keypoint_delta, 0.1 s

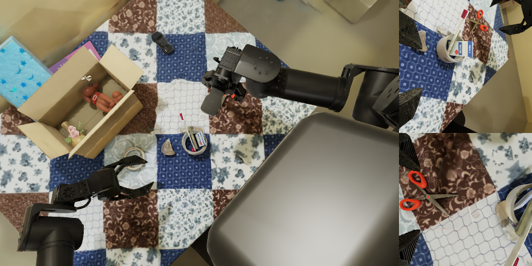R 79 917 301, 1 100 3, -89 0 45, 86. L -154 863 27, 74 62 25, 32 0 -95, 62. Camera 1015, 0 98 17, 100 0 0

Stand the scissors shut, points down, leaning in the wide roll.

R550533555472499445484499495 L500500500498500504501500496
